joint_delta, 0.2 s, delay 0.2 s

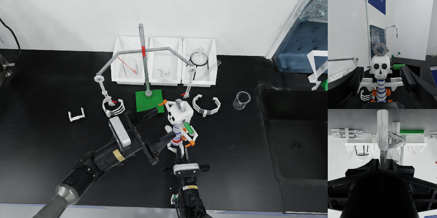R joints 46 115 -42 45 -61 -15, 397 -71 92, 97 13 -19, -13 99 -1, 8. L joints -21 101 -65 47 -54 -42, 406 0 315, 52 -83 18, -85 -53 -1, 65. Camera 170 -13 839, 47 2 -88, 4 -100 0

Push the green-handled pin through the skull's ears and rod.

R500500500500500500492 L479541426499536482501
